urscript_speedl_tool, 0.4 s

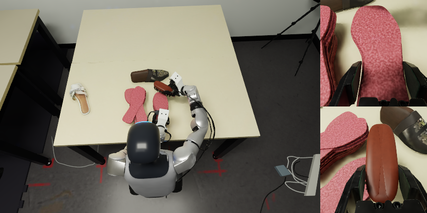R 25 894 571, -74 51 43, 54 7 84, 43. L -5 954 434, 4 50 87, 98 15 -13, 58. Camera 1031, -1 89 46, 100 1 0

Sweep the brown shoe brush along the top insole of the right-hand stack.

speedl(in_tool([0.001, -0.001, 0.001, 0.01, 0.01, 0.00]), a=5) # right
rq_move(255) # right
speedl(in_tool([0.000, 0.000, 0.000, 0.00, 0.00, 0.00]), a=5) # left
rq_move(33) # left
